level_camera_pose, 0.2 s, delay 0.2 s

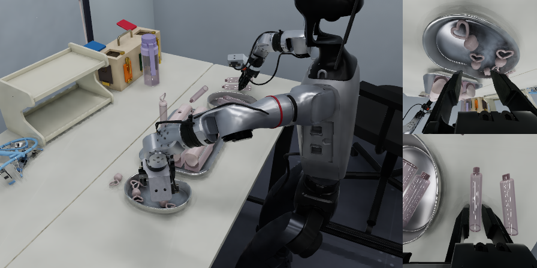R 144 721 1299, -40 92 4, 8 -1 100, 20. L -107 686 749, -7 93 37, -98 0 -18, 52. Camera 735, 0 58 81, 100 0 0
R536680575460592504508499600020 L473672437493593537402500482052

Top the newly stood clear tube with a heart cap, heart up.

R536680575460592504509499600009 L473674437493593537402500481040
